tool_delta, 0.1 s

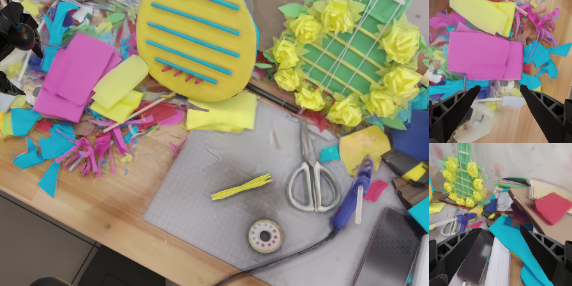R 361 648 90, 16 60 78, 98 -2 -19, 82. L -329 749 417, 16 99 -3, -27 2 -96, 82. Camera 811, 0 94 35, 100 0 0

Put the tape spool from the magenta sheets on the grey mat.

L492496502497494505500
